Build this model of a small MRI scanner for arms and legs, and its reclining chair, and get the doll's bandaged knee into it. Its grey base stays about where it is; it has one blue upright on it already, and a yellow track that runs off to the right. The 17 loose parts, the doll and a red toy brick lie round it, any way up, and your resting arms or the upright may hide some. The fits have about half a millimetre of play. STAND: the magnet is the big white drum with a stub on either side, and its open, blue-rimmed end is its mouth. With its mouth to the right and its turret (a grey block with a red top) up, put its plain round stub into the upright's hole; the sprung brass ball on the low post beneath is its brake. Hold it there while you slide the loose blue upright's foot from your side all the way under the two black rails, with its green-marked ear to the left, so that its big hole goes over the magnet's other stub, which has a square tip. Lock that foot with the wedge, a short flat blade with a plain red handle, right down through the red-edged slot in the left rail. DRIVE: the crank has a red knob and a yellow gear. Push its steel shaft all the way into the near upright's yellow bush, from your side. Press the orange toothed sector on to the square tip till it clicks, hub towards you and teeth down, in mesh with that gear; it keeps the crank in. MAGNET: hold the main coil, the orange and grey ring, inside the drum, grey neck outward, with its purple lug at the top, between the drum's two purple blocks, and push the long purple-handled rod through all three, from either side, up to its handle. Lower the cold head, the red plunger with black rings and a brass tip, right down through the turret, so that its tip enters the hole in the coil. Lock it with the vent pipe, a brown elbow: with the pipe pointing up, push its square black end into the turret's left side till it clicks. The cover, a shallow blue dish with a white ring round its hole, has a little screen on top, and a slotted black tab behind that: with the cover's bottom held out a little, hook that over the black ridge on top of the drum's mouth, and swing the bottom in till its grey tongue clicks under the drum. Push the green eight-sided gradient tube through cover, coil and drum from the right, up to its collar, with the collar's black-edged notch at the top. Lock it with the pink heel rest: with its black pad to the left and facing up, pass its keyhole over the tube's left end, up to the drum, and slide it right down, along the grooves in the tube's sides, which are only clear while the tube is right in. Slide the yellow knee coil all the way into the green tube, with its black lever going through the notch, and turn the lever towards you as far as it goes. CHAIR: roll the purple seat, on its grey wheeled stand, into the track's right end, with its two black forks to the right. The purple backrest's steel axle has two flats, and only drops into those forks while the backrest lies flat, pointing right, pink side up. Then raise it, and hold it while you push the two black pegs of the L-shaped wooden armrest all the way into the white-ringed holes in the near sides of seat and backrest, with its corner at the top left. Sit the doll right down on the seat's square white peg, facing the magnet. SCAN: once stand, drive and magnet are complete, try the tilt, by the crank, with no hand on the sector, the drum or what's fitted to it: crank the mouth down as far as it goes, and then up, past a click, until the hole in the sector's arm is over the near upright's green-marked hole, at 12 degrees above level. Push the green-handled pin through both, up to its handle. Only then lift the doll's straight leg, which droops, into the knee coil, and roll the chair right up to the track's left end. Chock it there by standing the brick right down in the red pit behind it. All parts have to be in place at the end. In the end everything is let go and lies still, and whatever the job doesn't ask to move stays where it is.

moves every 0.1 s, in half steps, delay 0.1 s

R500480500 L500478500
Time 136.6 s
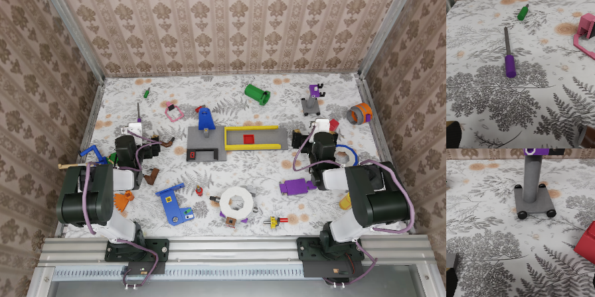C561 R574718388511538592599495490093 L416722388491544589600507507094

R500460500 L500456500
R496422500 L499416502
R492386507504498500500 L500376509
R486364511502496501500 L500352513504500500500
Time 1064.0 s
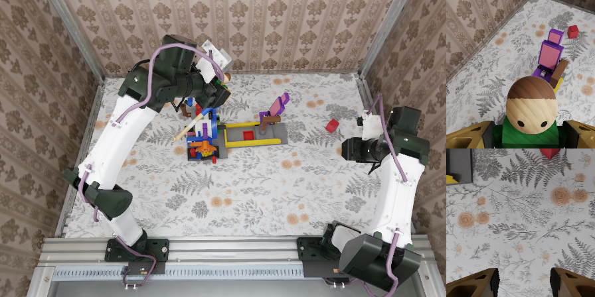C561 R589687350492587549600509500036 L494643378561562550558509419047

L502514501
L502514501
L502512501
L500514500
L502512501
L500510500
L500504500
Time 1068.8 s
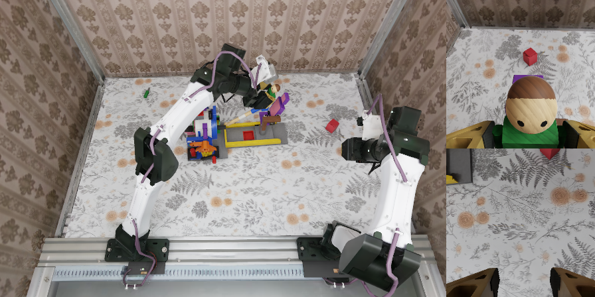C561 R589687350492587549600509500036 L533674395585551512512504401047

L489552504486510502490
L492546503488508501490
L495544502488508501490
L495544502488508501490
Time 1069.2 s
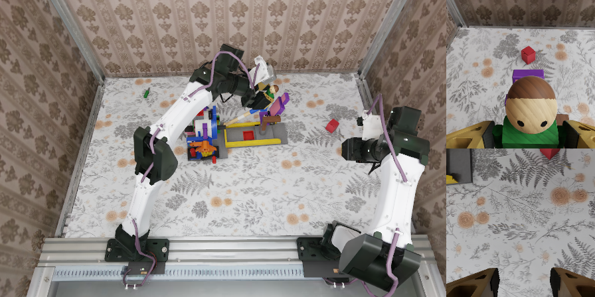C561 R589687350492587549600509500036 L532676396585551510510502401047

L496536503489508499490
L496536505488506501490
L496534505490504502490
L496524503493504501490
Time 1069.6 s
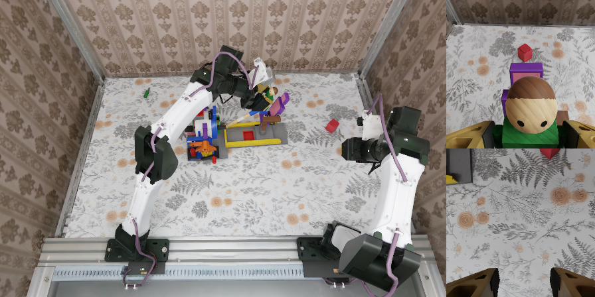C561 R589687350492587549600509500036 L532679396586551507508500400047

L497506496
L499496493
L498494495
L499494497
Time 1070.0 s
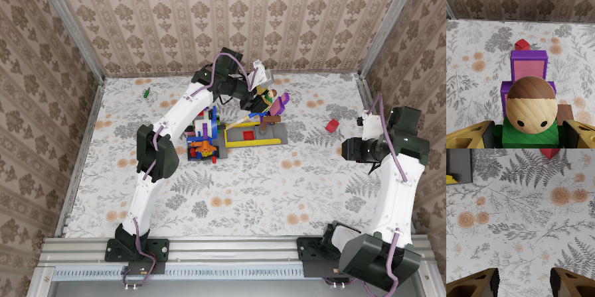C561 R589687350492587549600509500036 L531682396586551505507498400047

L499494497
L500492500
L500492500
L500492500
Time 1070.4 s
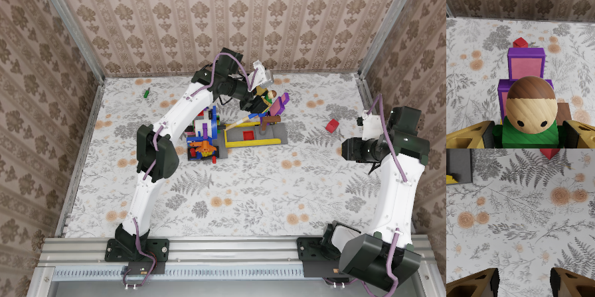C561 R589687350492587549600509500036 L531682396586552504507497400047

L500494500
L500494500
L500494500
L500494500
L500494500
R486500502508496502500 L500494500
R471498504517494501500 L500496500
R452498508530490501500 L500494500
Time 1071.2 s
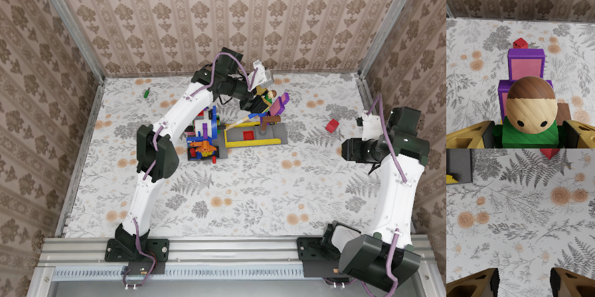C561 R589687349492586550600508501036 L531682396586552504507497400047

R439490517542488505500 L500496500
R433486526550486506500 L500496500
R429480533556486509500 L500496500
R427476536559486510500 L500496500
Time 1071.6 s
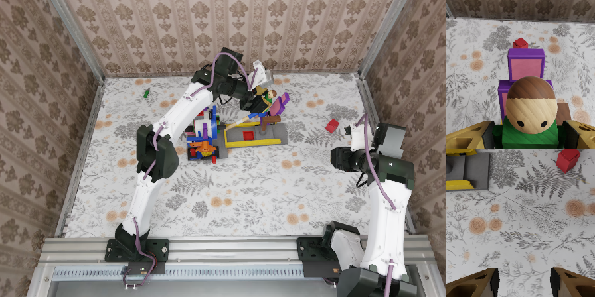C561 R580689348490577563599507508036 L531682396586552504507497400047

R428472539561488511500 L500496500
R433466539561490511500 L500496500
R435462538562492509500 L500496500
R440458538564496510500 L500496500
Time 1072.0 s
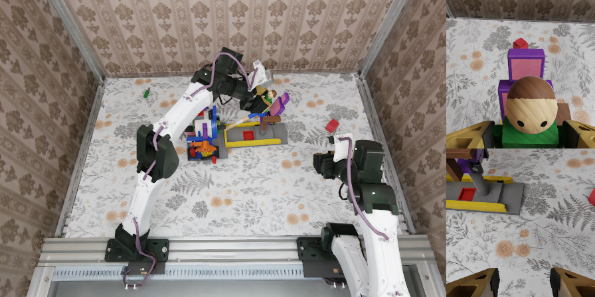C561 R566690349477556580597507523036 L531682396586552504507497400047

R443454537564498510500
R448452535563500512500
R456448532561504511500
R468444529554506512500
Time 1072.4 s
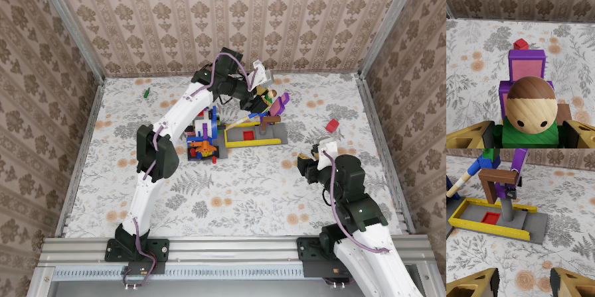C561 R556691351470538587595503532036 L531682396586551504507497400047

R476440526549506512500
R483440523544506514500 L500496500
R482446518539504512500 L500496500
R481452513534502512500 L499496502
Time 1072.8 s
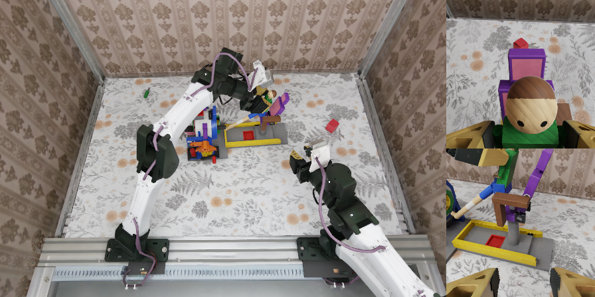C561 R551689353468522592595500532036 L531682396586551504507497400047

R486458511529502509500 L499496502
R486466511525502508500 L499496502
R484468510524502505500 L500496500
R480472508524500505500 L500496500
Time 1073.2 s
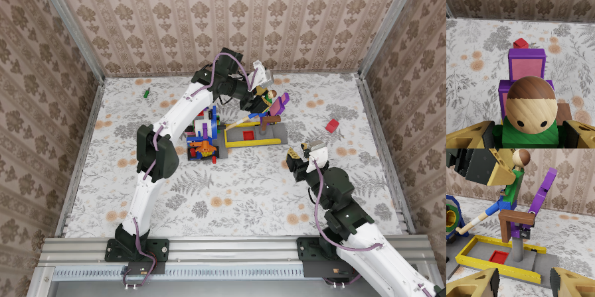C561 R548687354467512594594500533036 L531682396586552504507497400047

R486472507522500504500 L500496500
R493470506518502504500 L500496500
R496468503515502505500 L500496500
R496472503514500504500 L500496500
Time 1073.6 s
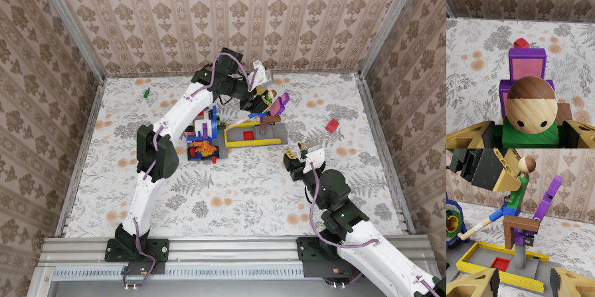C561 R547687355467507594594498533036 L531682396586552504507497400047

R496478503512500503500 L500496500
R497480501510500502500 L500496500
R497486501508500502500 L500496500
R497492501 L500496500
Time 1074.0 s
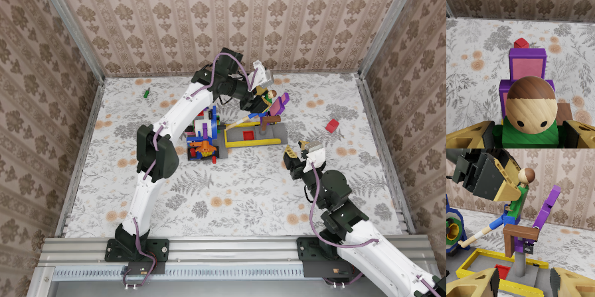C561 R546684355467502594594498533036 L531682396586552504507497400047

L500496500
L500496500
L500496500
L500496500
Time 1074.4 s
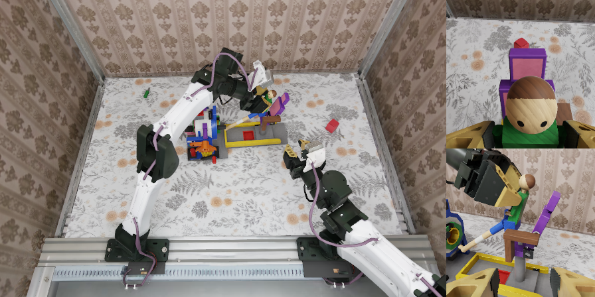C561 R546683355467501594594498533036 L531682396586552504507497400047

L500496500
hold
hold
hold
hold
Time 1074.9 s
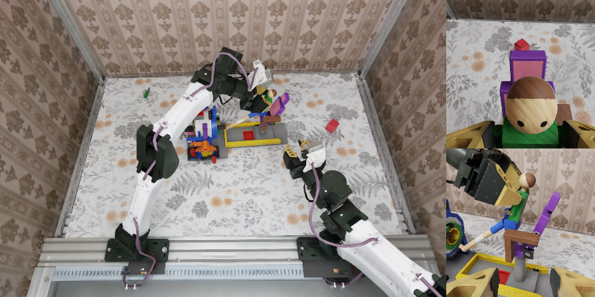C561 R546683355467501594594498533036 L531681396586551505507498400047

hold
L506504496
L512506494
L513508495
L516510499499500502490
L519512498
L523516498
L521538497493500506490
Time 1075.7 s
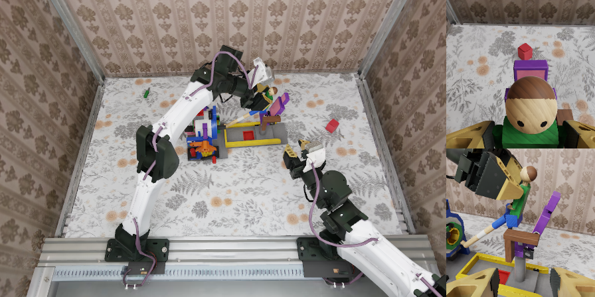C561 R546683355467501594594498533036 L532678397586550507507501400047

L523548498492500507490
L524556500489500508490
L524564500489500508490
L521574501487500509490
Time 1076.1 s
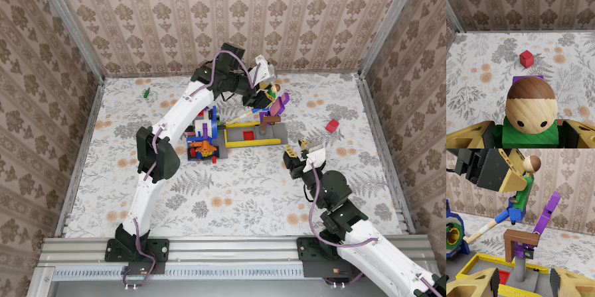C561 R546683355467501594594498533036 L534674396587548509507505400047

L519586502483500512490
L517586506483500512490
L515586505483500512490
L516586503484500510490
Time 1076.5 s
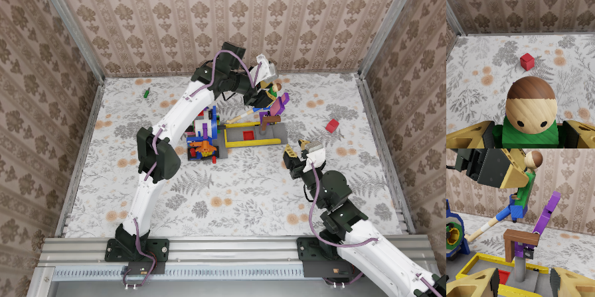C561 R546683355467501594594498533036 L534674396587548509507505400047

L516588503481500511490
L514582502484500510490
L510570502487500509490
L504540502493500506490
